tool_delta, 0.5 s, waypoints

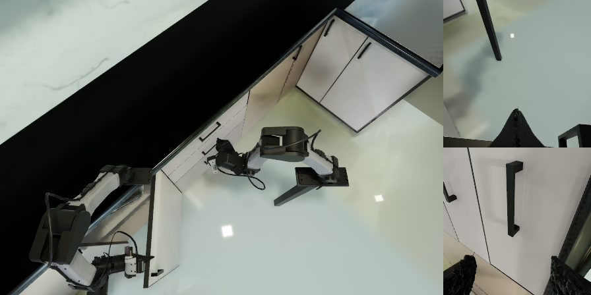R 5 1024 403, -39 54 74, -40 -83 39, 60. L -267 990 -72, 84 53 14, 11 9 -99, 0. Camera 1358, 0 93 36, 100 0 0

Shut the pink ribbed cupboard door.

R500500500500500500501 L505511500496505496500
